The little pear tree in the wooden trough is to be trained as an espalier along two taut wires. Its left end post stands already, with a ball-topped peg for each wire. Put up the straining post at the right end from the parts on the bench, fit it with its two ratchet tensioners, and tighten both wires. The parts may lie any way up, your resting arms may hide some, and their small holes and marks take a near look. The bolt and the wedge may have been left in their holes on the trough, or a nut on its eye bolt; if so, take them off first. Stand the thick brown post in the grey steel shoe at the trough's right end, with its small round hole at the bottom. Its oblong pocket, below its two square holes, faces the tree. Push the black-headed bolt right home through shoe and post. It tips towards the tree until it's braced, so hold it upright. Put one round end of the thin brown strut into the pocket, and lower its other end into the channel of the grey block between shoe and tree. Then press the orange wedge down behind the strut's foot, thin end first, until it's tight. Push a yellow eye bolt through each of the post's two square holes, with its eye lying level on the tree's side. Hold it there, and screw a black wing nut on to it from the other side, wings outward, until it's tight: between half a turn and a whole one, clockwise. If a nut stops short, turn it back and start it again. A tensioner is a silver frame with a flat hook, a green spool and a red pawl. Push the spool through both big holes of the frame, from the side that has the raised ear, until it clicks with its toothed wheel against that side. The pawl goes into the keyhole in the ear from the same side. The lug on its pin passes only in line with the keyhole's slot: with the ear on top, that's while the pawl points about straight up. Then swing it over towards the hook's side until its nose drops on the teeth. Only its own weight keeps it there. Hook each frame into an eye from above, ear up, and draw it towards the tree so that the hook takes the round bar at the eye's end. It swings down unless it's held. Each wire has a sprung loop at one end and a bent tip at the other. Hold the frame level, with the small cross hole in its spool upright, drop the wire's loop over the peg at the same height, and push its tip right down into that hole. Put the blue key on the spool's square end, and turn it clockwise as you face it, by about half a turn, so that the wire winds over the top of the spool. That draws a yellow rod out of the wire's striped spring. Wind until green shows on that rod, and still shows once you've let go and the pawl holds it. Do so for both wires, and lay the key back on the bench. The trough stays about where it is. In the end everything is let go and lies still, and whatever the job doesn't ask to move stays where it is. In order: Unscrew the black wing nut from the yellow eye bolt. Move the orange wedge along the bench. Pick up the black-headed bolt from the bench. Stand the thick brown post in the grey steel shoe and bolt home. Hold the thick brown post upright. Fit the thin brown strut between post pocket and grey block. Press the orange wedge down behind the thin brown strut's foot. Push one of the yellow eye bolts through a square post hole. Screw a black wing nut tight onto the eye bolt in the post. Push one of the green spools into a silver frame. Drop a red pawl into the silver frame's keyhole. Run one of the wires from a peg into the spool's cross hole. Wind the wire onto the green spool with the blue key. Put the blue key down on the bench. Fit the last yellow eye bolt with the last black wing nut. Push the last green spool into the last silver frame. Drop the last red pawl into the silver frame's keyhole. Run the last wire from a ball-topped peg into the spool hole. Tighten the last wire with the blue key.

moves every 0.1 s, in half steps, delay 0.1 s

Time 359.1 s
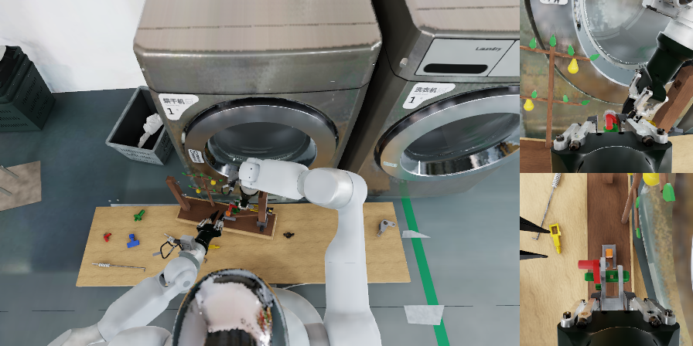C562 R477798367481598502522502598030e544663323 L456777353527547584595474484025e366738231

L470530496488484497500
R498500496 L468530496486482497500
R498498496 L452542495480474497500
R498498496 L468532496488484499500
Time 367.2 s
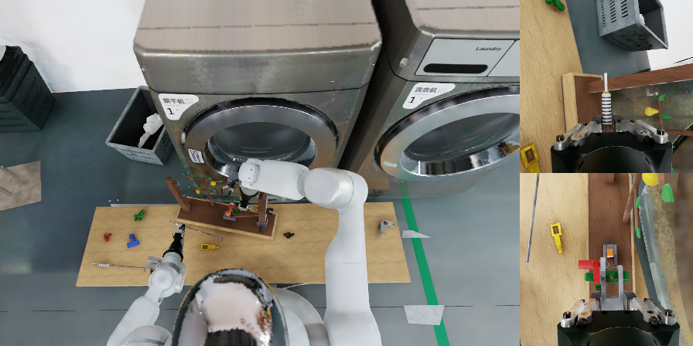C562 R477798366481598502522502598030e544663323 L416800349497556583515418556012e381746205

L522474528529492484490
L522474532529492484490
L526476536531492484490
L526478538531492484490
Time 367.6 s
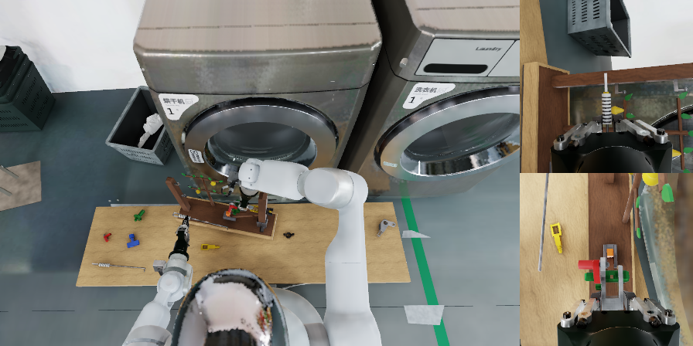C562 R477798366481598502522502598030e544663323 L421791356497531595501405531012e394753202

L523484542529492484490
L521488548529492486490
L519494547525494488490
L515500543517496489490
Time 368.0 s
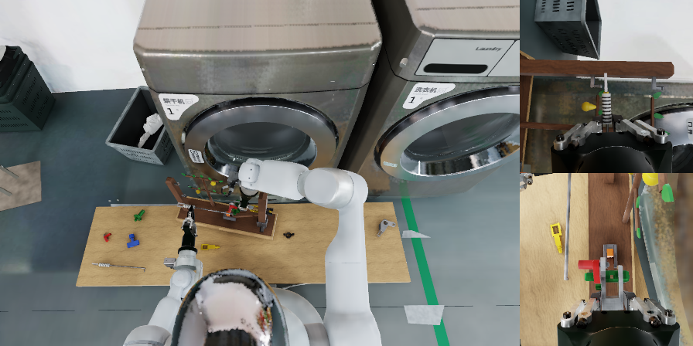C562 R477798366481598502522502598030e544663323 L426787366495510599490401509012e405761206

L508504529508498495490
L506502524506498496490
L504502524504498496490
L506502524504498498490
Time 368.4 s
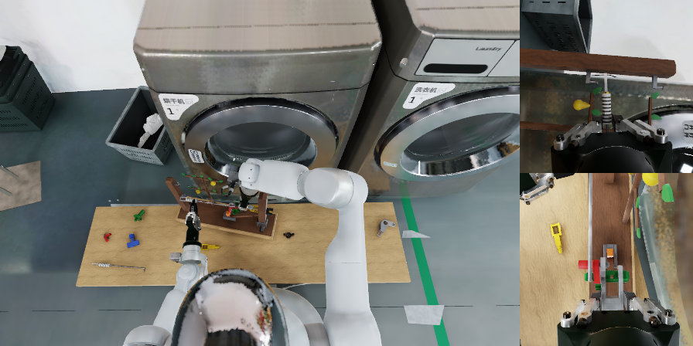C562 R477798366481598502522502598030e544663323 L427786371493505600486401504012e409764211

L503502516
L503504514e487502519
L501500516e483500521
L503498516
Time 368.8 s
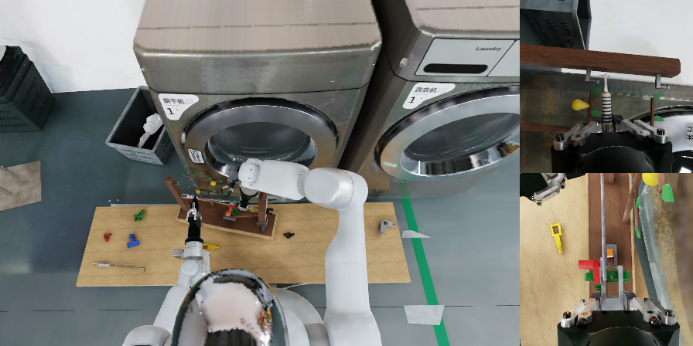C562 R477798366481598502522502598030e544663323 L427787374492504600486401502012e410766214

L503502512
L501504512
L501502512
L502502506
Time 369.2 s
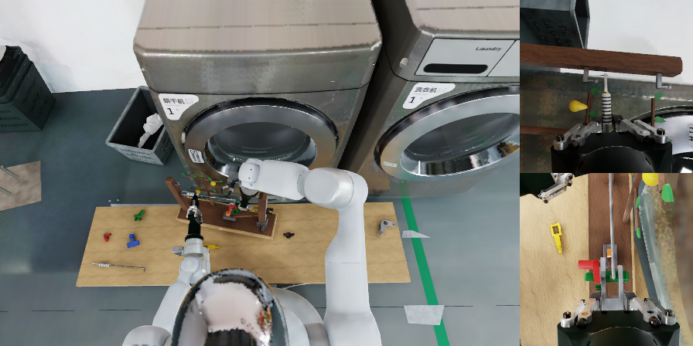C562 R477798366481598502522502598030e544663323 L427786377493503600487401502012e409766217

L502502502
L502504500
L502504500
hold
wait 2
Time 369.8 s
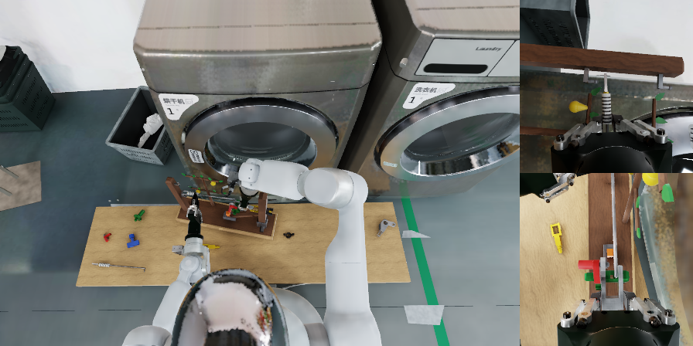C562 R477798366481598502522502598030e544663323 L427787377493504600486401503012e409766217

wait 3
L498502500
L496506500498502498490
L494508500
L492508499
L496512498
L496512498
